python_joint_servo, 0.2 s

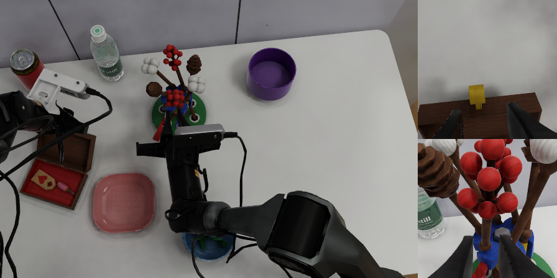R joints 61 126 -68 68 -63 -25, 399 26 150, 98 6 -20, 3 -98 -17, 19. L joints -2 107 -76 -9 44 27, 431 258 123, 32 -14 -94, -41 -91 0, 34. Camera 17 -1 1018, 35 -4 -94, -12 -99 0
right.servo_j([1.057, 2.197, -1.186, 1.187, -1.103, -0.428])
right.gripper.move(0.019)
left.servo_j([-0.043, 1.875, -1.330, -0.160, 0.766, 0.478])
left.gripper.move(0.034)

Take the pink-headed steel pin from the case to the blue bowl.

left.servo_j([-0.036, 1.872, -1.333, -0.158, 0.778, 0.475])
